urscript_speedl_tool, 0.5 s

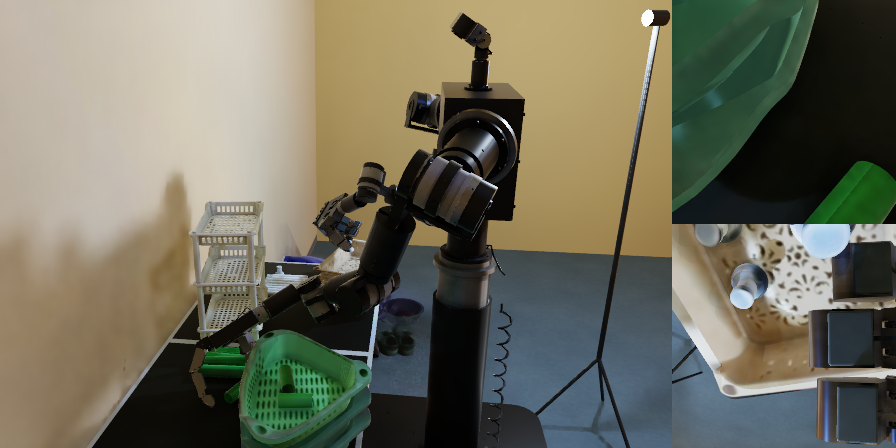R 44 758 1871, 71 71 -1, 2 -2 -100, 14, tips -110 -70 127, -98 -97 123, -66 -105 120, -45 -124 113. L -237 880 1263, 49 81 -32, -49 -4 -87, 103, tips -111 47 142, -150 162 133, -125 183 132, -99 202 125. Camera 920, 0 34 94, 100 0 0

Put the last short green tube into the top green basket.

speedl(in_tool([-0.008, 0.109, 0.114, 0.00, 0.01, 0.00]), a=5) # right
rq_move(225) # right
set_thumb([0.000, 0.000, 0.000]) # right
set_index([0.000, 0.000, 0.000]) # right
set_middle([0.000, 0.000, 0.000]) # right
set_ring([0.000, 0.000, 0.000]) # right
speedl(in_tool([0.000, 0.001, -0.001, 0.00, -0.01, -0.01]), a=5) # left
rq_move(27) # left
set_thumb([0.000, 0.000, 0.000]) # left
set_index([0.000, 0.000, 0.000]) # left
set_middle([0.000, 0.000, 0.000]) # left
set_ring([0.000, 0.000, 0.000]) # left
